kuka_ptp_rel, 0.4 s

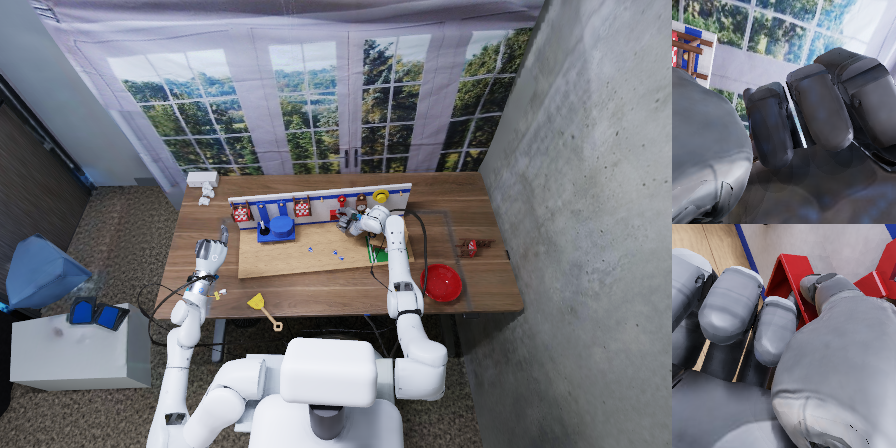R joints -13 2 -5 -58 86 -53 -61, 723 -13 140, 56 82 -15, 24 1 97, 1, tips -48 -153 236, -47 -159 236, -21 -128 155, -1 -126 152, 16 -134 143. L joints 94 32 -32 -124 98 -5 13, 499 422 273, 76 51 -41, 60 -29 75, 92, tips -86 121 215, -87 229 213, -33 154 119, -11 157 116, 4 170 108. Camera -157 -15 1381, 55 0 -83, 1 -100 0

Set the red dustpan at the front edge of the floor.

R: PTP_REL {A1 0.65, A2 0.34, A3 0.56, A4 0.87, A5 0.62, A6 -0.37, A7 -1.45}
R: GRIP(0.0)
L: GRIP(93.9)
